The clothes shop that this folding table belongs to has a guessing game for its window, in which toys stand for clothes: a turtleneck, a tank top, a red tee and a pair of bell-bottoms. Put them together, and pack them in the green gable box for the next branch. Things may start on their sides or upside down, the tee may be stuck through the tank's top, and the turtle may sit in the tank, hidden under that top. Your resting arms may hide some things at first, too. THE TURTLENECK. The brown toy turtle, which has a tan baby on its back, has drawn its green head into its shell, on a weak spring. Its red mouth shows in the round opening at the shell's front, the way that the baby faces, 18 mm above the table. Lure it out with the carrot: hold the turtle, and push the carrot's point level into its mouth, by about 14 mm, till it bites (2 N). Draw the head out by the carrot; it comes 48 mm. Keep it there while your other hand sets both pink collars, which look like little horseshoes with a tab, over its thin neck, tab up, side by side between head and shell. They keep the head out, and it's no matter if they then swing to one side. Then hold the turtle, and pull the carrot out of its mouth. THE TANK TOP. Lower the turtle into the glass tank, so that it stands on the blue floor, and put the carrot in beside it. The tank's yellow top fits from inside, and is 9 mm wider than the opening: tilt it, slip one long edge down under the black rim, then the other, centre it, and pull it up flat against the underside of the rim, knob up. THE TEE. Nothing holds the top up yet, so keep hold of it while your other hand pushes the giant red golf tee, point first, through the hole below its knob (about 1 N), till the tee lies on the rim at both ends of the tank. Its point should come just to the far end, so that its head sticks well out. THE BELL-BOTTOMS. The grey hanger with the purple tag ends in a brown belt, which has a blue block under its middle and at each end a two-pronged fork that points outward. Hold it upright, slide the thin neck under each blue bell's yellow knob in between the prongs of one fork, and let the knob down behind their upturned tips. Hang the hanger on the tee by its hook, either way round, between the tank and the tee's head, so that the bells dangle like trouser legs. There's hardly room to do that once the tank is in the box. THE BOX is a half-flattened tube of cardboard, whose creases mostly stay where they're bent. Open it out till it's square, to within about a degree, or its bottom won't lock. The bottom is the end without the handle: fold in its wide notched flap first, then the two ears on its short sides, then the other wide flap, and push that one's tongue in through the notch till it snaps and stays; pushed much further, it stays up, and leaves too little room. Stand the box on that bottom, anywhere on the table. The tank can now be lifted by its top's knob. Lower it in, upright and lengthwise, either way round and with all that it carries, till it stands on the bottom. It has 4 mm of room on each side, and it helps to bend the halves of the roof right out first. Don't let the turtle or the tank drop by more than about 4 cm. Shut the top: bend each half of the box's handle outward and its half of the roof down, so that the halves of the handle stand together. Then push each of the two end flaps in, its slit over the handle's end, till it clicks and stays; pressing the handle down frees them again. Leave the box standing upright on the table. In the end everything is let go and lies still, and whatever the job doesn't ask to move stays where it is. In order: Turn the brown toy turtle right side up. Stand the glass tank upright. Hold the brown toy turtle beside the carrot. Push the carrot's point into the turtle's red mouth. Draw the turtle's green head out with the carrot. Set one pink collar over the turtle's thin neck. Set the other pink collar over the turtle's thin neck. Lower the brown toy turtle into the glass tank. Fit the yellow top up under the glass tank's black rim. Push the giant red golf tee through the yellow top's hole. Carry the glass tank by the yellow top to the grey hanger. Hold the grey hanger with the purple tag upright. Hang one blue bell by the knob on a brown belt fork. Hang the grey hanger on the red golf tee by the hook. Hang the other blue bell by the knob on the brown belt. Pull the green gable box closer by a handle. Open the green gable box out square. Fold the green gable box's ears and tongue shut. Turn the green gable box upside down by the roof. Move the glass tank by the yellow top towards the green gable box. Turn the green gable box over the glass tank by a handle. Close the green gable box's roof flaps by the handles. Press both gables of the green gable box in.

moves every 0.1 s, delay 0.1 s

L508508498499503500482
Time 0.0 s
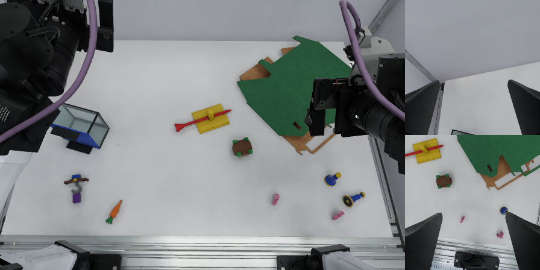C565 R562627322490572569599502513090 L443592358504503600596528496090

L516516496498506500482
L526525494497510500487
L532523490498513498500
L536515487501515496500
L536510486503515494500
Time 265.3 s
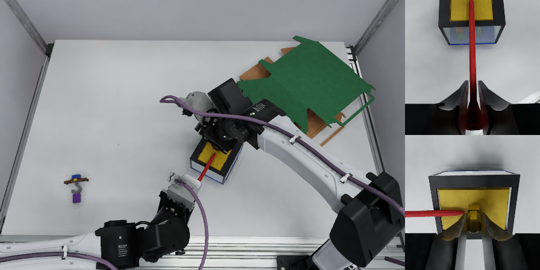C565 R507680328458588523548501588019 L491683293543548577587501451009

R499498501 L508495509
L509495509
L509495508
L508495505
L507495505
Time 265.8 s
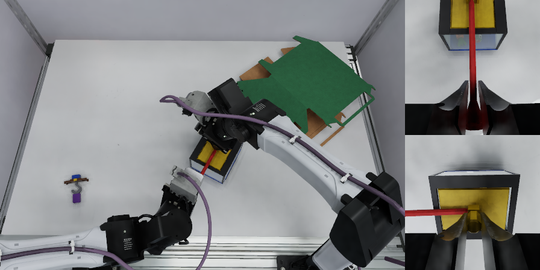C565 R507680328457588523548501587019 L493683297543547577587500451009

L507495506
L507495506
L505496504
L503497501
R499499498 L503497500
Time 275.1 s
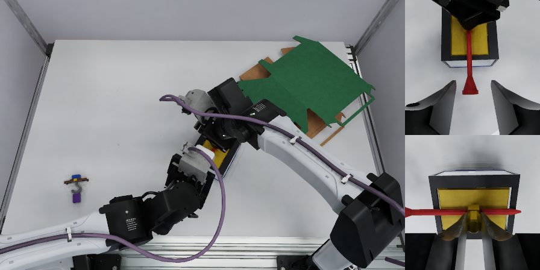C565 R506679329456587525549500587019 L497672304543550575586502449043

R502508497 L499494499501498497500
R502508497 L499494499501498497500
R502508497 L499494499501498497500
R502508497 L500495498501498497500
R503508497 L500495498500498497500
R503508497 L500495498500499497500
R503508497 L500495499500499497500
R502508497 L500495499500499497500
R502507497 L500495499500499497500
R502507497499500499525 L500495499500499497500
R502507497498500499525 L500495499500499497500
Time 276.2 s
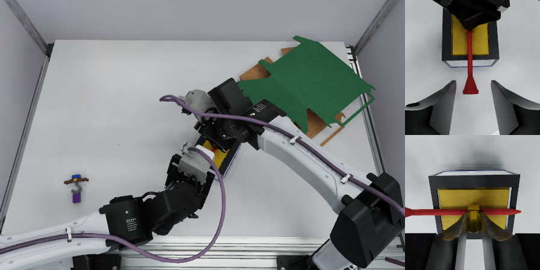C565 R506679329455586526549499587030 L497672304543549576586502450043

R503507497498500499523 L500495499500499497500
R506513493495500496500 L500495499
R507520490493500494500 L500496499
R508522489492500494500 L500498499
R508522489492500494500
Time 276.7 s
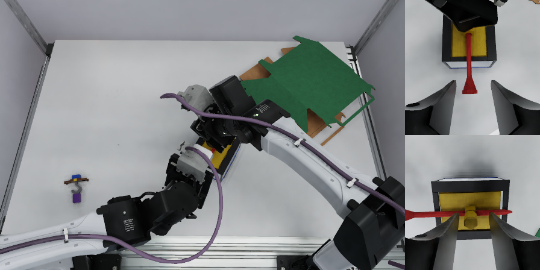C565 R505676331453583530549497587043 L497670303544548576587500450043

R509522489492500494500
R508522489492500494500
R509522488492500493500
R509522488492500493500
R509523488492500493500
R510523489492500493500
R510523489491500493500
R510523489491500493500
R509523488492500493500
R509523488491500493500
R509523488491500493500
R510522489492500493500
R509523488491500493500
R509515488491500493500
R510508488492500493500
R510497488492500493500
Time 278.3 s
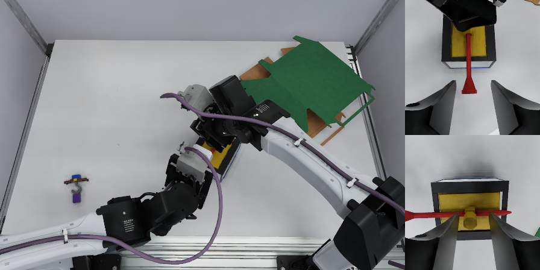C565 R504675331452583530549497587043 L497670303543548576587500451043

R510489488491500493500
R515483486490500493500
R519481483489501492500
R533499476487503491540
R547516471485505491540
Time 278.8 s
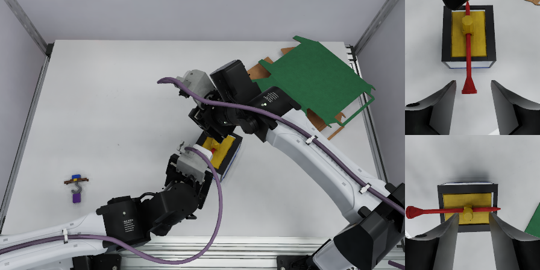C565 R504661332450580533550495587053 L497670303543548576587500451043

R555528469484507491530
R558538467483507491500
R554544467482506492500
R551547467481506493500
R536541472483503494500
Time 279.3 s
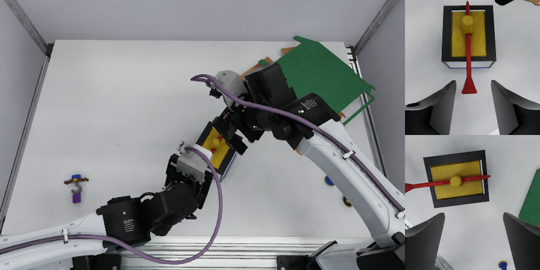C565 R525663327457583536561497579083 L497670303543548576587500451043

R534538473484503495500
R536538471484503496500
R544542468483504496500
R535536473484503496500
R533534473484503497500 L502499505499500501500
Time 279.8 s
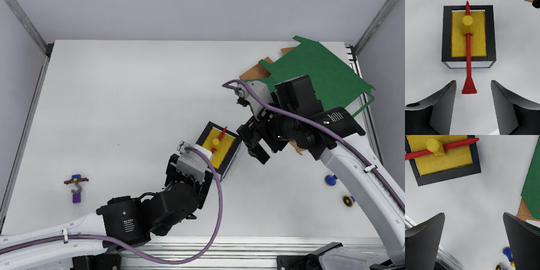C565 R538667324461584537567498574083 L497670303543548576587500451043

R533536471483502498500 L504498511498500502500
R541542466482504498500 L507496516497500502500
R533537469483503498500 L507497513497500502500
R530536468483502499500 L509497519495501503500
R530536466482502500500 L511497523494502505500
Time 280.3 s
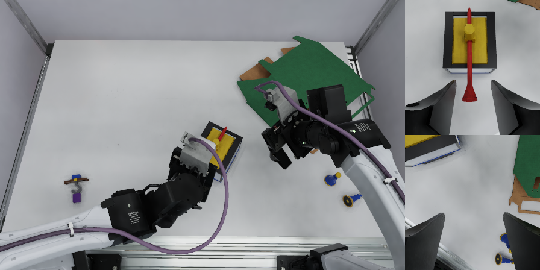C565 R550670322464584540572498569083 L498669307542550576588500452043

R538541463480503500500 L515495532492502505500
R530537466481503500500 L510498523494502504500
R526536464481501501500 L511499521492503505500
R526536462480501502500 L511500522491504506500
R533539459479503503500 L516496531490504506500
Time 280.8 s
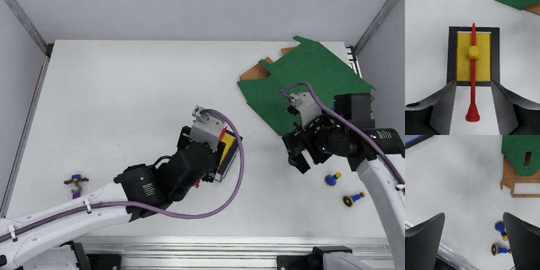C565 R564674320468586540577499564083 L504666318539557573588500453043

R525535462480502503500 L510500524492503505500
R521535461480501505500 L506504518492503506500
R521535460481501506500 L506507513492504506500
R527537458480503507500 L509504519492503505500
R518535460480502507500 L506505515494503504500
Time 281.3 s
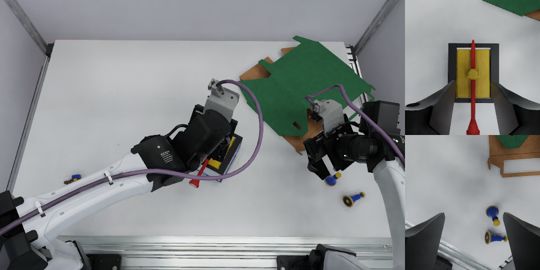C565 R580678316474588541583499555083 L508664328537563568588500452043

R514534461481501508500 L500511509495502503500
R514537462480501510500 L498516501497502502500
R521540459479503511500 L500518500497502501500
R513538462479502511500 L500517500498502501500
R509537462481501512500 L500515501498502501500
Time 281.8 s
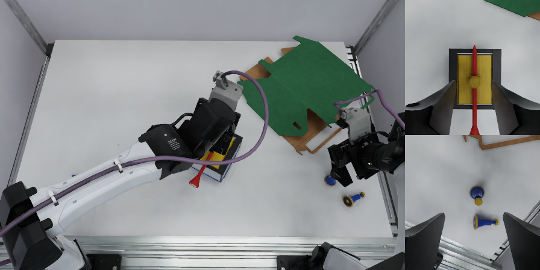C565 R596682312480589540588498547083 L508666330535566566588501453043

R509535463482501513500 L501512502
R515537461482503514500 L502510502
R508535464482503514500 L502510502
R501532468484501515500 L502510502
R496528472486500514500 L501510502
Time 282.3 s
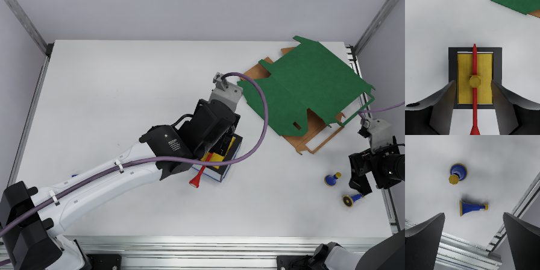C565 R607688307482591537591501542083 L508667330535566566588501452043

R497528473486501514500 L501510502
R497526474487502514500 L501510502
R493523478488501514500 L502510502
R489523481489500513500 L501510502
R486523484490499513500 L501510502
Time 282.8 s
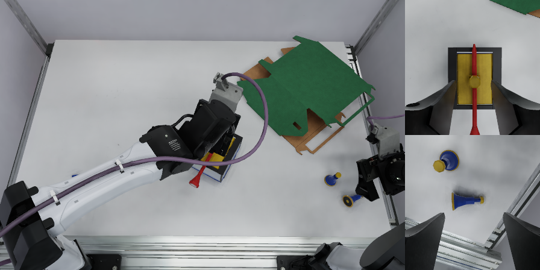C565 R612692303481592534592504540083 L509667330536566566588501452043

R484524485490499512500 L500508501
R483526484490499513500 L500507502
R482528483490500513500 L500507502
R480529481489500514500 L499507502
R478527480489500514500 L499507502
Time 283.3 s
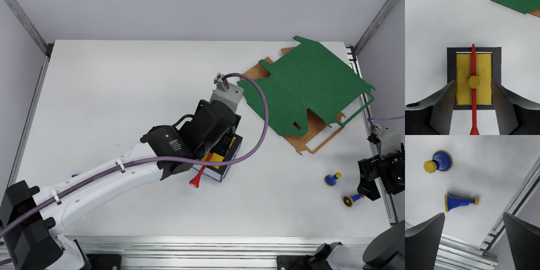C565 R615693305483592535591501540083 L509667330536567565588500452043

R476526478488500515500 L499507502
R475525477488500515500 L500507502
R475525477488500515500 L499507502
R475525477488500515500 L500507502
R474525477487500515500 L500506501
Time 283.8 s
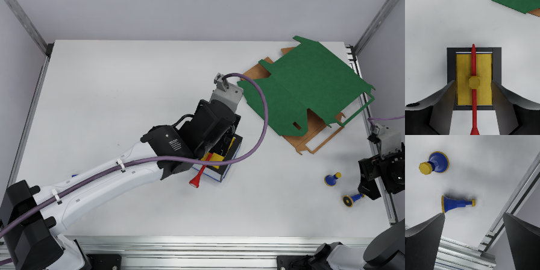C565 R615693305484592536591501540083 L509668330536567565587500452043

R474525476487500515500 L500505501
R474525476487500516500 L500505501
R474525476487500516500 L500505501
R474525476487500515500 L500505501
R474525476487500515500 L499505501
R474524476487500515500 L499503501
R474525476487500515500
R474525476487500515500
